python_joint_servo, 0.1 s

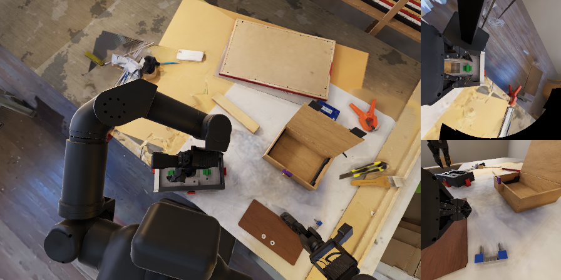R joints 121 -60 -82 -127 -138 31 6, 234 -331 29, 41 58 -71, -42 -57 -71, 0. L joints 63 170 55 -104 5 -77 -71, 232 142 112, -19 47 -86, 92 40 2, 40. Camera 158 -38 957, 27 9 -96, 36 -93 1
right.servo_j([2.116, -1.048, -1.438, -2.225, -2.412, 0.541, 0.103])
right.gripper.move(0.000)
left.servo_j([1.100, 2.964, 0.958, -1.807, 0.082, -1.347, -1.239])
left.gripper.move(0.040)

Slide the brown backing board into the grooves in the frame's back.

right.servo_j([2.114, -1.060, -1.444, -2.213, -2.418, 0.544, 0.101])
